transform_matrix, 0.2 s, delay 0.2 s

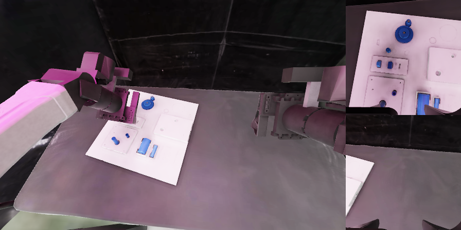R 330 -247 215, 73 1 -69, 1 -100 0, 74. L 383 190 145, 46 -8 -88, -16 -99 0, 74. Camera 117 -6 566, 57 5 -82, 4 -100 -3
right matrix: 0.686 0.015 0.728 0.330 0.010 -1.000 0.011 -0.247 0.728 0.000 -0.686 0.215; gripper: 0.074
left matrix: 0.873 -0.161 0.461 0.383 -0.141 -0.987 -0.077 0.190 0.467 0.002 -0.884 0.145; gripper: 0.074

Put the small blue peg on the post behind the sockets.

right matrix: 0.687 0.015 0.726 0.330 0.010 -1.000 0.010 -0.247 0.726 0.000 -0.687 0.215
left matrix: 0.897 -0.179 0.405 0.351 -0.162 -0.984 -0.075 0.187 0.411 0.002 -0.911 0.142
